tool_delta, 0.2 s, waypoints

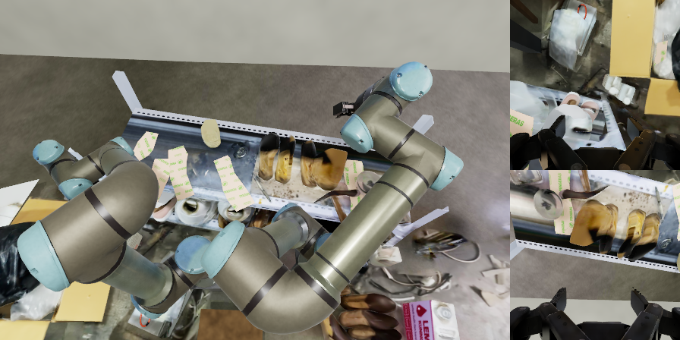R 312 657 555, -1 88 47, -100 0 -1, 88. L -583 986 425, 0 100 0, -100 0 -2, 85. Camera 1605, 1 88 48, 100 -2 0

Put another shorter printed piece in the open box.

L456443474500500500501
